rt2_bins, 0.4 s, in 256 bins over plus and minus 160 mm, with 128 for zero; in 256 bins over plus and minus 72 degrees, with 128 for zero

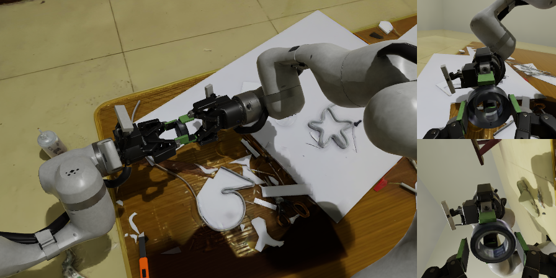R 529 8 220, -17 98 8, -27 3 -96, 70. L 530 14 221, 17 -98 -8, -95 -19 25, 63. Camera 80 67 936, 49 -14 -86, -28 -96 0

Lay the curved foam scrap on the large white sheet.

0 114 82 112 111 126 129 89 122 179 122 136 129 128 188
